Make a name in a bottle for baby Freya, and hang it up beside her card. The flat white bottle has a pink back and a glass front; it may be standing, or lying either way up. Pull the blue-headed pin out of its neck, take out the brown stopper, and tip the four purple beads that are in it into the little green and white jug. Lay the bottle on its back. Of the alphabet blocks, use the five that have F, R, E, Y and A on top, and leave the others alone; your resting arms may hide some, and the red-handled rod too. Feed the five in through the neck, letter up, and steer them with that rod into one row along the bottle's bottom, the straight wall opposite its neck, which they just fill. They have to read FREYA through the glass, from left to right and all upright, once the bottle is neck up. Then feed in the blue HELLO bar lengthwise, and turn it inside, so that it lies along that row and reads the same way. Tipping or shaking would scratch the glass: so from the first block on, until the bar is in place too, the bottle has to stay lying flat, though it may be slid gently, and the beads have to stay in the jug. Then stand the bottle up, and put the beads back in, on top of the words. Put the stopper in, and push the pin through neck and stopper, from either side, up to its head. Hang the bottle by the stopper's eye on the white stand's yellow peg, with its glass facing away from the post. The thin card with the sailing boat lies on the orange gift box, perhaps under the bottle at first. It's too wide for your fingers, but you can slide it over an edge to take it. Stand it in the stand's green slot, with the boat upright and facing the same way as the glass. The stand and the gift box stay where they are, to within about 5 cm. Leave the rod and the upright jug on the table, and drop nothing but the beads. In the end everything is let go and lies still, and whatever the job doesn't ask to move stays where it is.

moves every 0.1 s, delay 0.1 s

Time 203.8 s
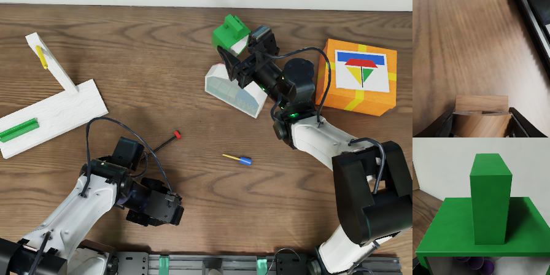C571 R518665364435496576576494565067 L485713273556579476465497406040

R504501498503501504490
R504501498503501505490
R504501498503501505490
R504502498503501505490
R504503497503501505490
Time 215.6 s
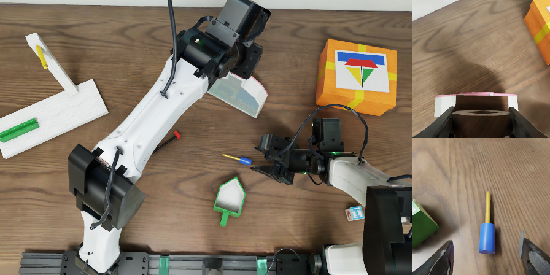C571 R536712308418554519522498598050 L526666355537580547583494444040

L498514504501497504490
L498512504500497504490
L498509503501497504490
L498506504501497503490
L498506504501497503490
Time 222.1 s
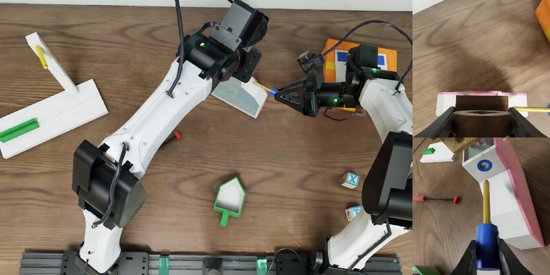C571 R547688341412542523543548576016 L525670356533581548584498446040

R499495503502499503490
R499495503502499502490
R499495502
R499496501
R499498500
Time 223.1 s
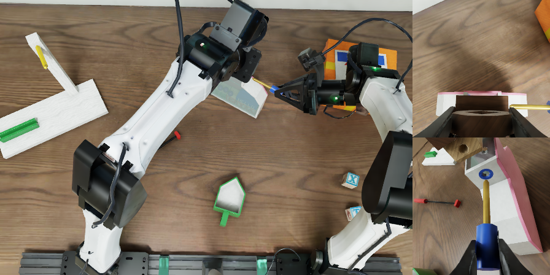C571 R547686342411540523542547577016 L525670356533581548584498446040

L502501502
L503502503500499500490
L503503504
L503503504
L504503504
L504503504
L504503504
L503503504
L504503504
L503501504
L503498503
L502496502
L501496501
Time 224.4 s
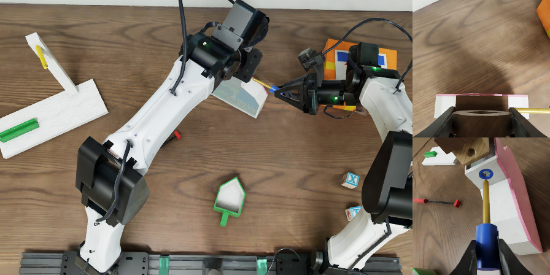C571 R547686342411540523542547577016 L526671357533581548584497446040

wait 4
L499501500
L499502500
L499505500
L499508500
L498512498
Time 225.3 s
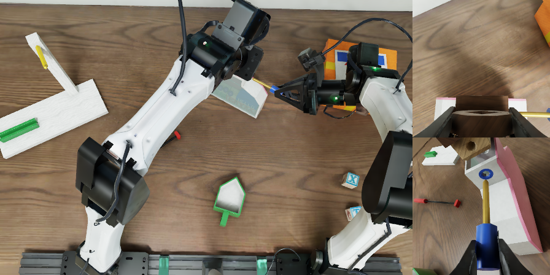C571 R547686342411540523542547577016 L527670358534580550585497447040

L496516496497500502490
L495517495497500502490
L495514495498500502490
L495512495497500502490
L495509494497500502490
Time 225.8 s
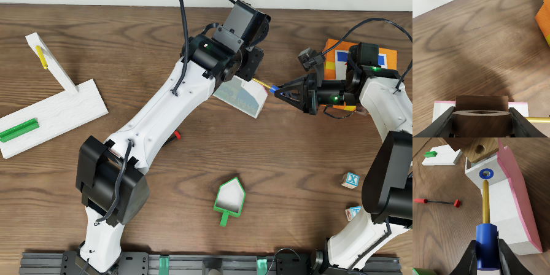C571 R547686342411540523542547577016 L527672359534579550585497447040

L495509494497500502490
L495509494497500502490
L495509494497500502490
L495509494497500502490
L495509495497500502490
L496509496498500502490
L496509496
L497509497498500502490
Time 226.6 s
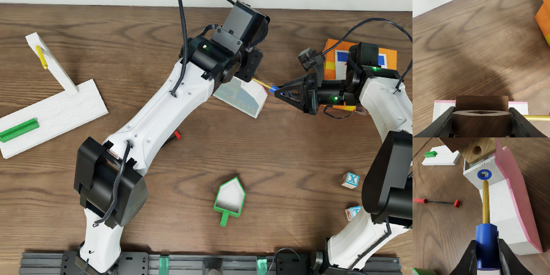C571 R547686342411540523542547577016 L527672358534579550584497447040

L498509499
L499508500
L499508500
L499507500
L499507500
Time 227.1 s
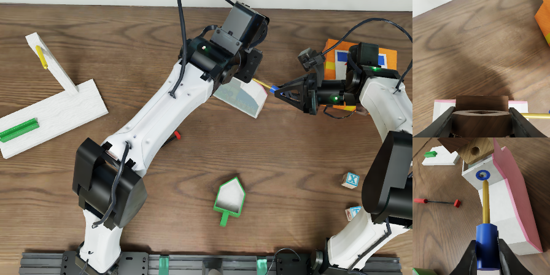C571 R547686342411540523542547577016 L527672357534579550584497447040

L499507500
L499507500
L499507500
L499507500
L499507500
L499507500
L499507500
L499506500
L499504500
L499501500
L499497499
L500493500500500500490
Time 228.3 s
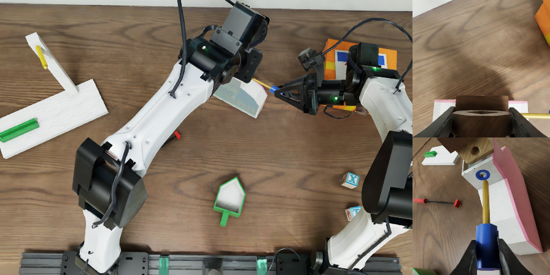C571 R547686342411540523542547577016 L526671357534580550584497447040

L501490501
L501490502
L501489502
L502489504
L503489504
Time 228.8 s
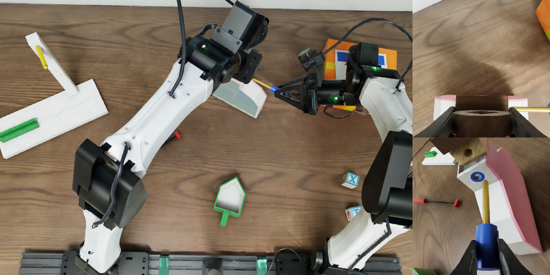C571 R547686342411540523542547577016 L526671356533581548584497447040

L503489504503500498490
L504490505503500498490
L503490505503500498490
L503490505503500498490
L503490504503500498490
L502491502
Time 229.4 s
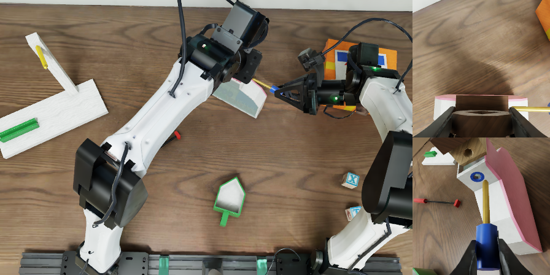C571 R547686342411540523542547577016 L526671356533581548585498447040

L502491502
L501491502
L501491502
L502489502
L502490502
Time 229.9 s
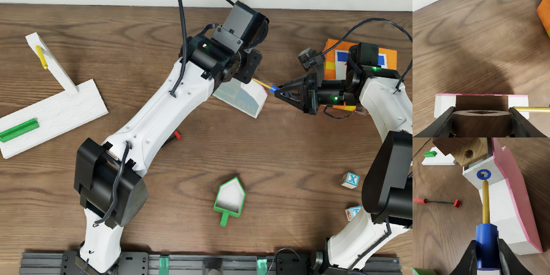C571 R547686342411540523542547577016 L526672356532581548585498447040

L502490502
L501491501
L501492501
L501493501
L501493500
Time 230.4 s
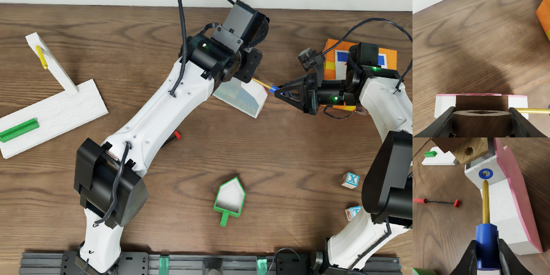C571 R547686342411540523542547577016 L526671357533581549585498447040

L501494500
L500494500
L500495500
L500496499
L500496499
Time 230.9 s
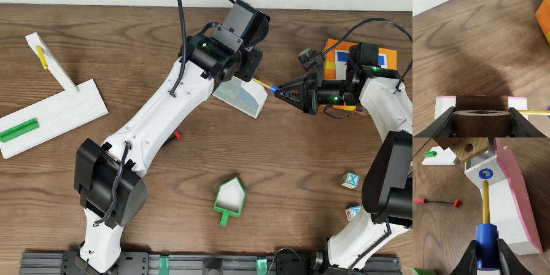C571 R547686342411540523542547577016 L526670357533580549585498447040

L499497499
L499497499
L500497499
L500497499
L499497499
L499497499
L500497499
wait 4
L500502500499500500490
L499504500498501501490
L500505500
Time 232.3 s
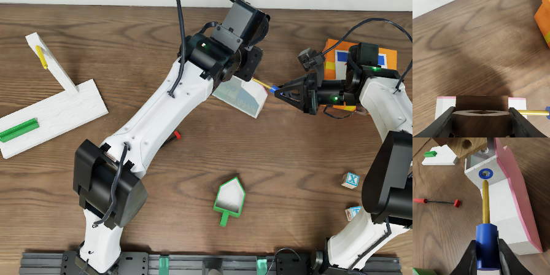C571 R547686342411540523542547577016 L526669357534580550585498447040

L500507500497501501490
L500509500497501501490
L500509501
L501510501
L501510501
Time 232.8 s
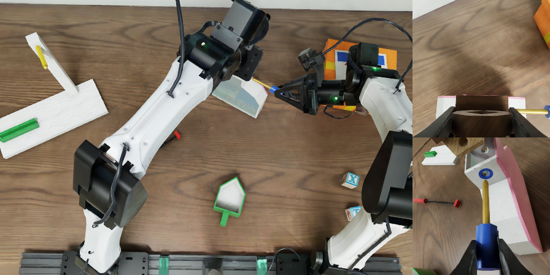C571 R547686342411540523542547577016 L526668357534580550585498447040

L500510501497501502490
L500511500497501502490
L501511502
L501513502
L501513502
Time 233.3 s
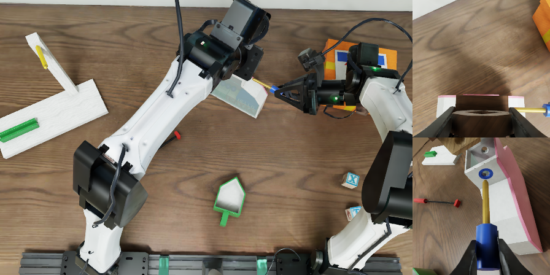C571 R547686342411540523542547577016 L526668357534580549584498446040

L500511501
L499507501
L499502501
hold
hold
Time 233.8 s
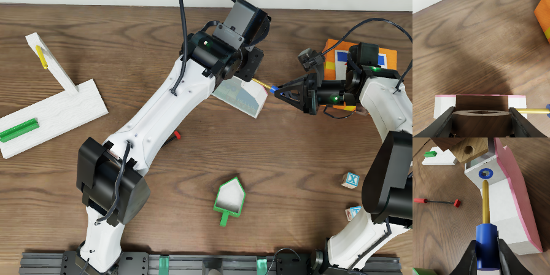C571 R547686342411540523542548577016 L526671357533582548584498446040

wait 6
L499501500501499499490
L498501501
L498501500
L497503498
L497503498
L498503498
L498503498
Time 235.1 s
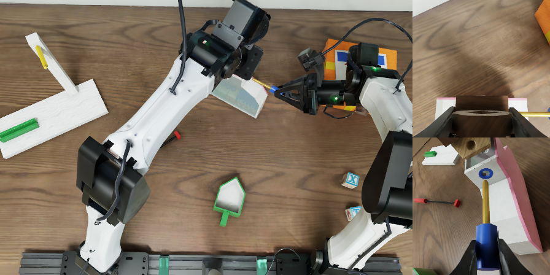C571 R547686342411540523542548577016 L526671358533581548584498446040

L498501498
L499498498
L499496499
L499493499
L499493499
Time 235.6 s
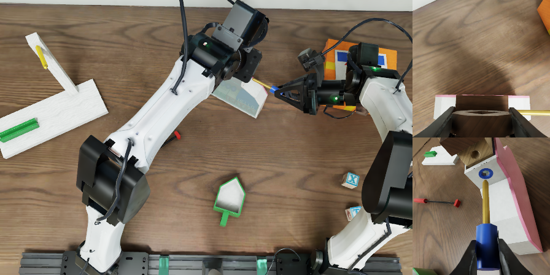C571 R547686342411540523542548577016 L526673357533582547584498446040

L499493499
L499493499
L500493499
L500495500
L500499500
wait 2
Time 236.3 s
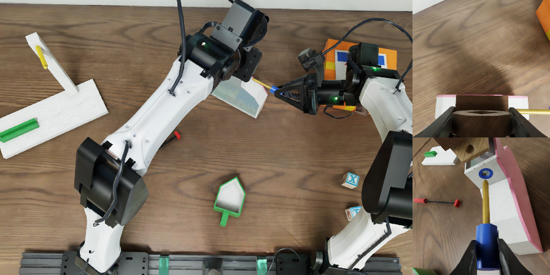C571 R547686342411540523542548577016 L526671357533581548584497446040

hold
L500502500500499500490
L500505500
L500507499
L501507499
L501505499
L501503499
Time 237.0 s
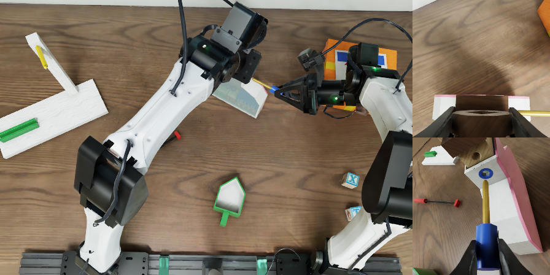C571 R547686342411540523542548577016 L526674357533581548585497447040

L501502499500500501490
L501501499
hold
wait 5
R501502500500500501490 L500501499
R501504499501499502490 L500501501
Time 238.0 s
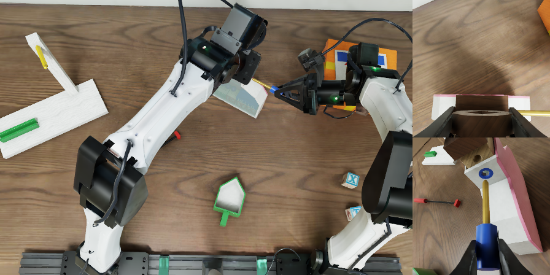C571 R547686342411540523542548577016 L526674357533581548585497447040

R499504500 L500504501
R497503502 L500506501
R496500503 L500510500
R495498504 L500514500
R495498503 L499516499
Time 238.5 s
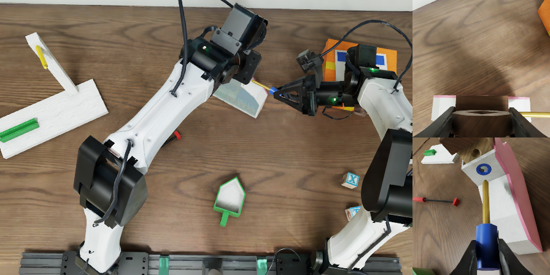C571 R546688342411540523541547578016 L526675358533581549585497447040

R496498503 L499516498
R498498502 L499511498
R498498502 L499509498
R499499502 L499507498
R499499502 L500505498
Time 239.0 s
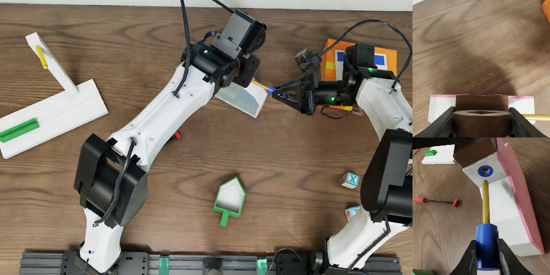C571 R546688342411540523541547578016 L526678357533581548585497447040

R498499501 L500505498
R499498501 L499505498
L499505498
L499505497
L499505498
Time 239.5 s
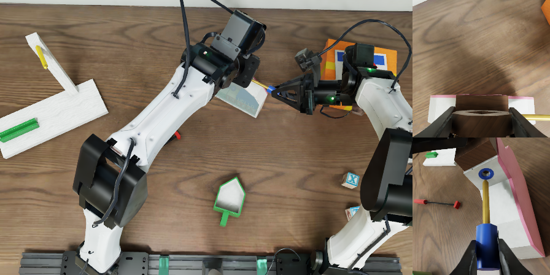C571 R545688342411539523541548578016 L526678357533581549585497447040

L500505499
L500505499
L500505499
L500504499
L500504499
L500504499
L500504499
L500504499
L500504499
L500504499
L500504499
R500499501 L500504499
R499498502 L500504499
R499498502 L500504499
R499498502 L500504499
R500498502 L500503499
R500498502 L500503499
R500498502 L500503499
R500498502 L500503499
R500498502 L500503499
R500498501 L500503499
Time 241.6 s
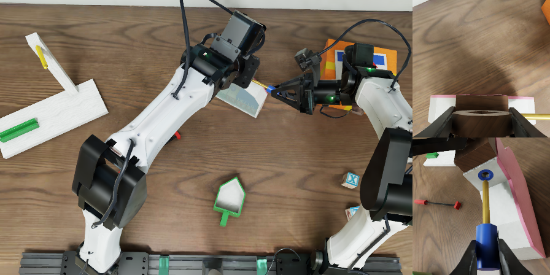C571 R545687343411538523540548578016 L526678357533580549585498447040

L500503499
L500503499
L500503499
L500503499
L500503500
R499500501 L500503499
L500503500
R497500502 L500503500
R496500503 L500502500
R494500505 L500502500
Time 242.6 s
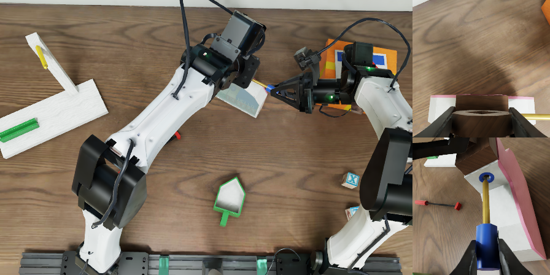C571 R544687343410538522540548578016 L526678357533580550585498447040

R493500506
R493500506
R492500505
R494500504
R496500503
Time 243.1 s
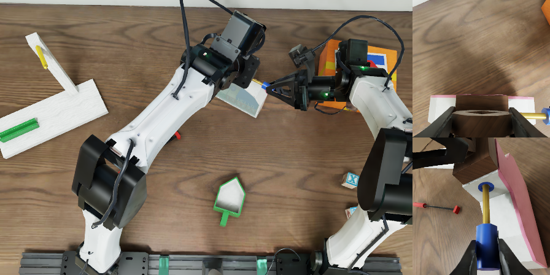C571 R542687345411539523541548578016 L526678357533580550585498447040

R498500502
R498500502
R498500502
R498501502
hold
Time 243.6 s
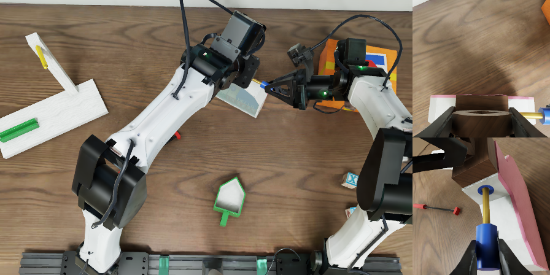C571 R541687345411539523541548578016 L526678357533580550585498447040

hold
hold
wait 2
R499500500
R497500502
R495500502
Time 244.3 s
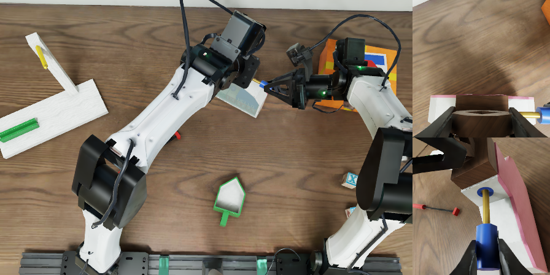C571 R541687346411539523541547578016 L526678357533580550585498447040

R493500503
R492500504
R491500505
R491500505
R491500505
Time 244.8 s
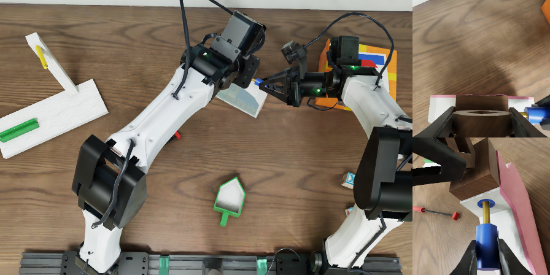C571 R537687348410538523540547579016 L526678357533580550585498447040

R491500505
R491500505
R490500505
R491500505
R492500505
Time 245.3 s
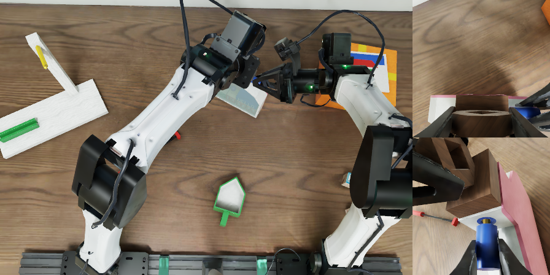C571 R534687350410538523540547579016 L526678357533580550585498447040

R495500503
R496500503
R496500503
R496500503
R496500503
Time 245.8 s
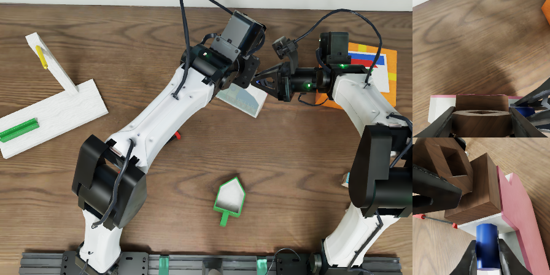C571 R533687350410538523540549577016 L526678357533580550585498447040

R496500503
R497500502
R497500501
R498500501
L502501499
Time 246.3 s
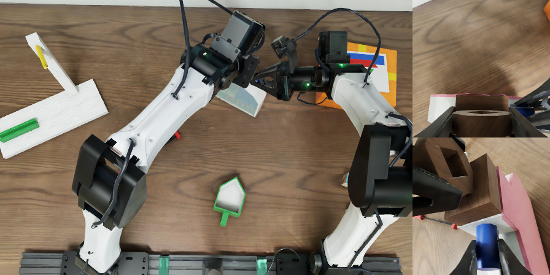C571 R533687351411538523541548578016 L525678358532580550586498449040

L502501499
L502501499
L502501498
L502501498
L503501498
R500500500500499500527 L503501498
R500500500500499500527 L503501498
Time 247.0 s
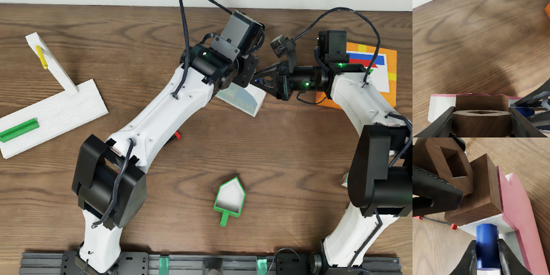C571 R532687351411539523541547578021 L525678358532580550586498449040

R500500499500500500520 L503501498
R507503498 L503501498
R508503498 L503501498
R506503497 L503501498
R509500490499499502500 L503501498
R513496482500498503500 L503501498
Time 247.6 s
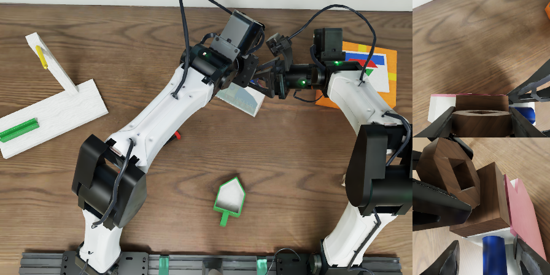C571 R531687351410539522540548579041 L525678358532580550586498449040

R517493480503497503500 L503501498
R518488480507496503500 L503501498
R528482484508498499500 L503501498
R537480487507501495500 L503501498
R552488498502508488519 L503501498
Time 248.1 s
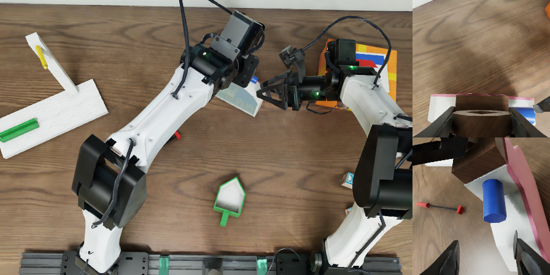C571 R541689342411540519540553575041 L525678358532580550586498449040

R564496510497513480519 L503501498
R574494525496520473509 L501501499499501501490
R580491536497524468500 L499501500497500503490
R584491541496530467500 L498489500497499503490
R587492541496535468500 L497476500499498502490
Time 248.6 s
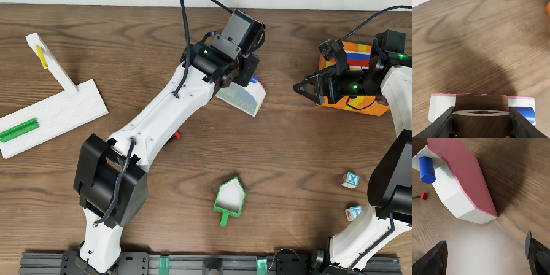C571 R569686351434565537571539559060 L525678358530582548586498449040

R587496538495540471500 L490460503502495500490
R588497537496542472500 L485445507505493498490
R581496537498542476500 L468436500509489497490
R575494537501540478500 L451428494513484496490
R560499531502533484500 L432425489515479496490
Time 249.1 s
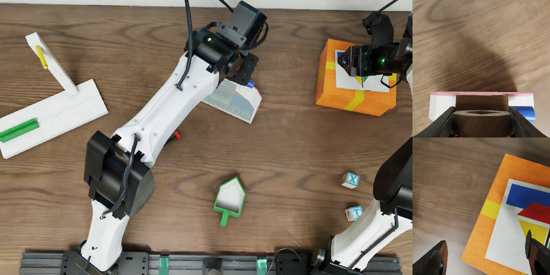C571 R598683366481580556598509519060 L520678354523589540589497455040

R548505526503526488500 L420420487517475495490
R532513514501517493500 L417420486519475496490
R520518506500511496500 L419419484520476496490
R512512501500507498500 L422421481520476495490
R508511498498505499500 L425423481521477495490
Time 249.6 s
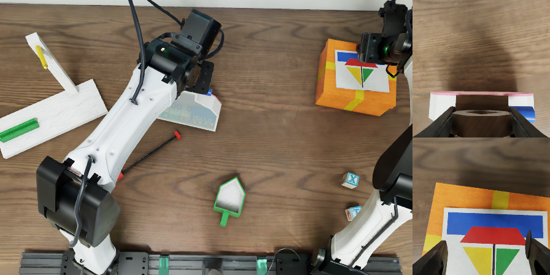C571 R608686372500579561600499500060 L490675345506591541598502481040

R507508497498504499500 L426428482522477496490
R506506499499504499500 L426433481522477497490
R506506499499504499500 L427439481521478497490
R505506499499503500500 L428443480520479497490
R504505498 L430446482521480498490
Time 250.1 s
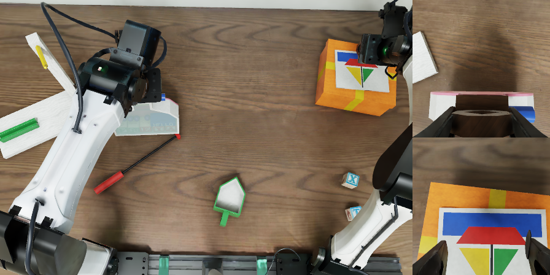C571 R608687372502580560600499498060 L463671337494590543600502509040

R503504499 L433448483521481499490
R503504499 L439451485521483500490
R502503499 L445452488521484501490
R500501500 L455453491521487501490
L462454493521490502490
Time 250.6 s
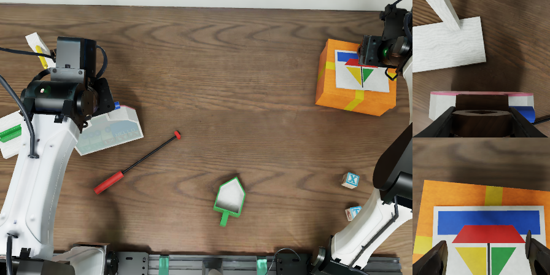C571 R609688371503580560600499497060 L439673329484590540594502534040

L468458500519493503490
L472462506517495503490
L475454515518497504490
L477447522519497505490
L481448524519499505490
